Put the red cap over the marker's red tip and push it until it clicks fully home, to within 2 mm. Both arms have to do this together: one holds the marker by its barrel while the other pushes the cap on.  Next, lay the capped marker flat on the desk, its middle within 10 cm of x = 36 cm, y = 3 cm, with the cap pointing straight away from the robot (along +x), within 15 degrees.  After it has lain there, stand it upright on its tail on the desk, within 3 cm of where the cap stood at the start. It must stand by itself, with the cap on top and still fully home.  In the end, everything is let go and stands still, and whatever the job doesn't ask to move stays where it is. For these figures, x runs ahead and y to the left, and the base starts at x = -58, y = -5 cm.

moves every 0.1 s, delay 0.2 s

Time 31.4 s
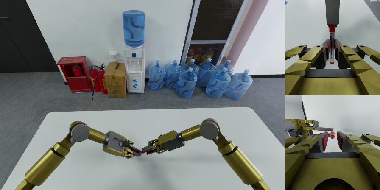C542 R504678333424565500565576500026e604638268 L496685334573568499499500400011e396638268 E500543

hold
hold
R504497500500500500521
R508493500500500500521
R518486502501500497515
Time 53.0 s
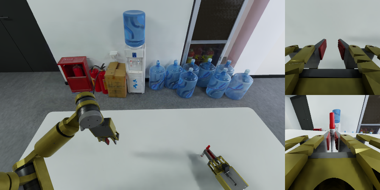C543 R587686336463507593593501537011e656621225 L457669339509599510600491504031e401624292 E500543

R499502500
R500503500
R500503500
R500502500
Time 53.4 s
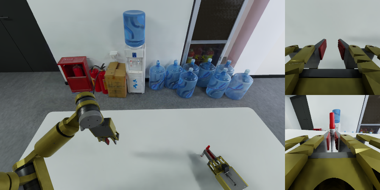C543 R587687336463507593593500537011e656622225 L457669339509599510600491504031e401624292 E500543

R500502501
R500502501
R500502500
R500503500
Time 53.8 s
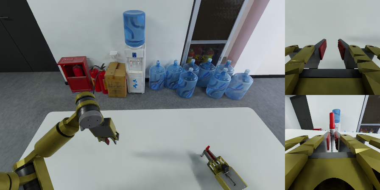C543 R587688336463507593593500537011e655622226 L457669339509599510600491504031e401624292 E500543

R499503500
R500500500
R500500500
hold
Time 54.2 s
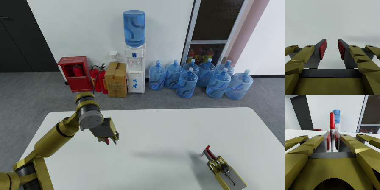C543 R587688336463506593593500537011e655623226 L457669339509599510600491504031e401624292 E500543

hold
R500500500500500500530
R500500500500500500530
R500501500500500500525
R500500500500500500507
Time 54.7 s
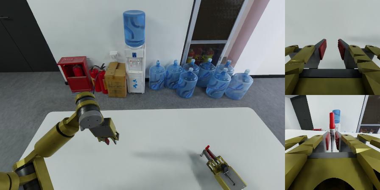C543 R587688336463506593593500537023e655623226 L457669339509599510600491504031e401624292 E500543

hold
hold
hold
R501498497500500500521
R502496494500500500521
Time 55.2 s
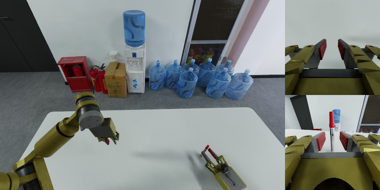C543 R587688336463506593593500537039e655622226 L457669339509599510600491504031e401624292 E500543

R505490487500500500515
R508485481
R510483477
R510481475
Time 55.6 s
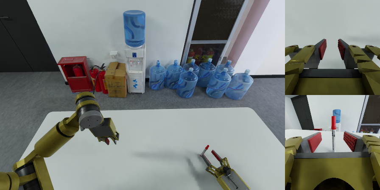C543 R588686332462507592593501538058e657620223 L457669339509599510600491504031e401624292 E500543

R509482476
R508484478
R506490485
R504495491
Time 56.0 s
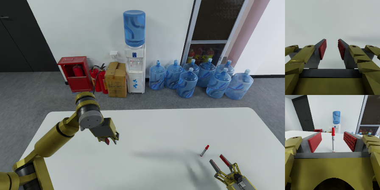C543 R592677322462506592593501538058e663612218 L457669339509599510600491504031e401624292 E500543

R501497496
hold
hold
hold
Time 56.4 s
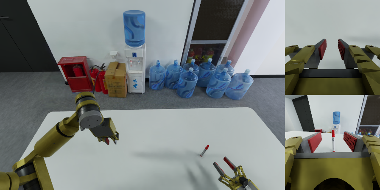C543 R593675318462507592593501538058e666608217 L457669339509599510600491504031e401624292 E500543

hold
hold
hold
hold
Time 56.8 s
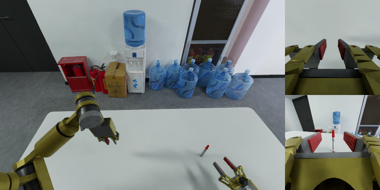C543 R593675318462507592593501538058e666608217 L457669339509599510600491504031e401624292 E500543

hold
hold
hold
hold
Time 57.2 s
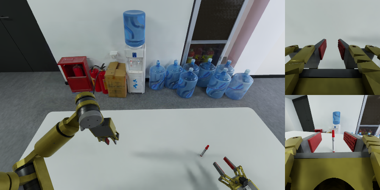C543 R593675318462507592593501538058e666608217 L457669339509599510600491504031e401624292 E500543

hold
hold
hold
hold
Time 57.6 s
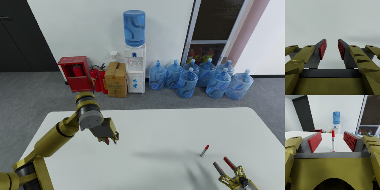C543 R593675318462507592593501538058e666608217 L457669339509599510600491504031e401624292 E500543

done
